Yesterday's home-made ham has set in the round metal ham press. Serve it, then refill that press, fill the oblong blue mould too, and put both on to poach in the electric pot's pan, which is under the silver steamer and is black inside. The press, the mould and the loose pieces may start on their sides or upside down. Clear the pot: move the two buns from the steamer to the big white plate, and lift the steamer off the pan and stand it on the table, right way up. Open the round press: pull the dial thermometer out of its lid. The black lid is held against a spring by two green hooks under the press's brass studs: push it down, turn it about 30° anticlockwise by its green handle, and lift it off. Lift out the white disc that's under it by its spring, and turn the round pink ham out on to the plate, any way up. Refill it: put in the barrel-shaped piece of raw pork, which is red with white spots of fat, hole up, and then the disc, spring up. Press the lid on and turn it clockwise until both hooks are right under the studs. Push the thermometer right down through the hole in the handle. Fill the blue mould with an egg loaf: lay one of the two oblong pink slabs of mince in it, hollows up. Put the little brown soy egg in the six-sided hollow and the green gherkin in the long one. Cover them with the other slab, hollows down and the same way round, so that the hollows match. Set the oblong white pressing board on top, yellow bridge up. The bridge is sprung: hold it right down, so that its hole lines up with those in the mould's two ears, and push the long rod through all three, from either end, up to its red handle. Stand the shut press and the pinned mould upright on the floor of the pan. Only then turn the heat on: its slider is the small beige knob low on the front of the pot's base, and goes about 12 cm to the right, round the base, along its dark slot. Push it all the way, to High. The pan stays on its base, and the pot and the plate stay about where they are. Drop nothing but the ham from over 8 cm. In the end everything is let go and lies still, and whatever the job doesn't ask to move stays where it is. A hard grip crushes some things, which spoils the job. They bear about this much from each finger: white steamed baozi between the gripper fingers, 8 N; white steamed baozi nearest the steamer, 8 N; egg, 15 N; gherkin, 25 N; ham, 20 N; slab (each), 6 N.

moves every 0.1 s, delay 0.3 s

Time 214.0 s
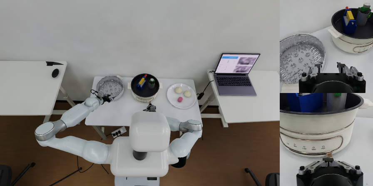C559 R523855429494556583600498509000e602772332 L435808422536573558585501447040e359722309

R495487474499498501514e511500486
R496496485
R492500491
R493501495
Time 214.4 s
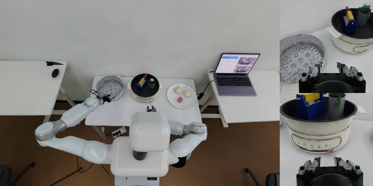C559 R523846418494556583600497509039e608770327 L435808422536573558585501447040e359722309

R492500495
R492500495
R492501495
R494501497
R495500498
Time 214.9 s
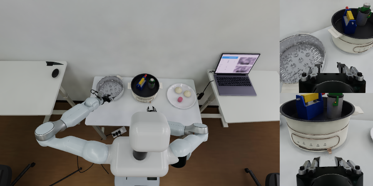C559 R524846416494556583600497509041e609770326 L435808422536573558585501447040e359722309

R497500499
hold
hold
hold
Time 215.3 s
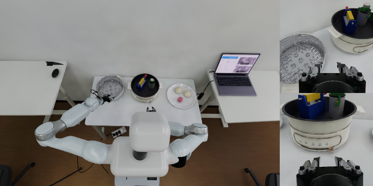C559 R522846415493556582600498510041e609771326 L435808422536573558585501447040e359722309

hold
hold
hold
hold
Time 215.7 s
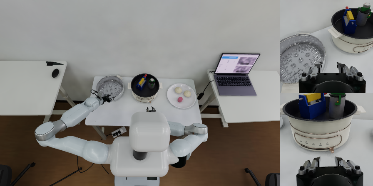C559 R522846415493556582600498510041e608771326 L435808422536573558585501447040e359722309

hold
hold
hold
hold
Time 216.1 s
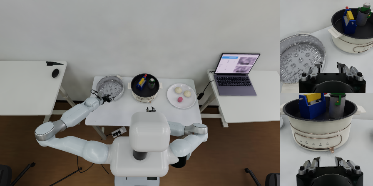C559 R522846415493556582600498510041e608771326 L435808422536573558585501447040e359722309

hold
hold
hold
hold
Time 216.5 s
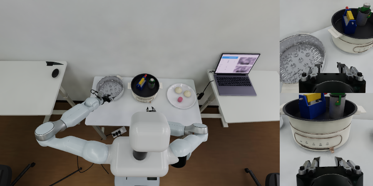C559 R522846415493556582600498510041e608771326 L435808422536573558585501447040e359722309

done
